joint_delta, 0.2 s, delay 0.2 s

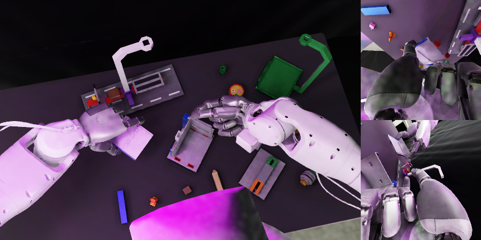R joints 42 -51 37 104 -17 -11 -39, 443 -61 185, 3 99 -16, -37 16 91, 18, tips -47 -80 198, -45 -106 197, -28 -77 98, -6 -78 91, 12 -85 82. L joints 104 -52 -35 94 -108 -10 20, 443 128 133, 4 -20 -98, 67 -72 18, 82, tips -58 52 198, -60 150 198, -26 79 99, -6 81 93, 13 87 83. Camera 172 34 1059, 29 -6 -96, -21 -98 0

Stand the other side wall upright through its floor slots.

R599508404453590518509499t500501500i500499500 L553597529492439516497486t500500500
